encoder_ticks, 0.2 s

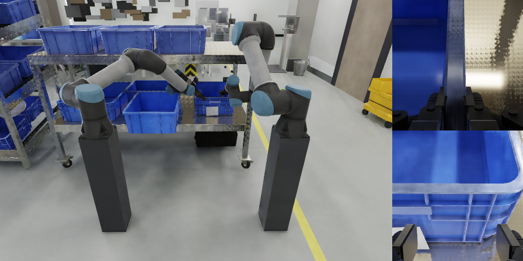R joints -167 -40 118 -220 -101 8, 625 -243 207, 80 0 -60, 0 -100 0, 60. L joints -217 -17 56 -162 -126 42, 718 -73 153, 1 -74 -68, -100 0 0, 11. Camera -1045 -3 758, 89 -1 -45, -1 -100 0
150,1596,3386,-456,904,2136,60,-423,1855,2682,205,619,2525,11

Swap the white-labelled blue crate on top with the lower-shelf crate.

164,1591,3389,-463,887,2145,60,-417,1877,2636,231,615,2531,0
